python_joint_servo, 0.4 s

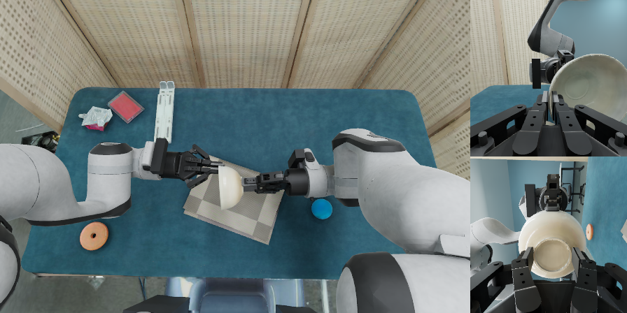R joints 18 24 -23 -135 84 76 -113, 421 -23 204, -13 99 2, -1 2 -100, 48. L joints 29 23 -21 -133 -78 93 110, 463 61 206, 0 -100 1, -100 0 0, 5. Camera 235 -10 864, 37 3 -93, 7 -100 -1
right.servo_j([0.320, 0.411, -0.400, -2.352, 1.470, 1.334, -1.970])
right.gripper.move(0.048)
left.servo_j([0.507, 0.410, -0.363, -2.329, -1.362, 1.624, 1.912])
left.gripper.move(0.005)

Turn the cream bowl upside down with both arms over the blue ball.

right.servo_j([0.319, 0.404, -0.390, -2.351, 1.466, 1.338, -1.964])
right.gripper.move(0.009)
left.servo_j([0.505, 0.408, -0.367, -2.335, -1.363, 1.634, 1.912])
left.gripper.move(0.026)
